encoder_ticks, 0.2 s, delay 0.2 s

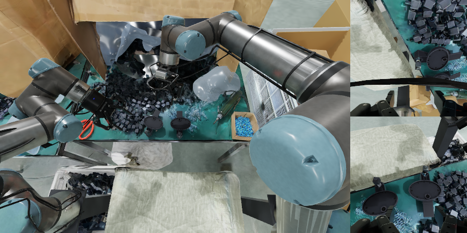R joints 119 -52 64 -82 -68 43, 453 47 148, -47 17 -86, 31 95 1, 70. L joints 58 -90 129 -138 -134 76, 340 198 176, -27 -66 -70, 92 -38 0, 69. Camera 102 -32 742, 42 5 -91, 2 -100 -4
3406,1461,2777,1120,1276,2540,70,2708,1022,3510,480,519,2918,69

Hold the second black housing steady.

done
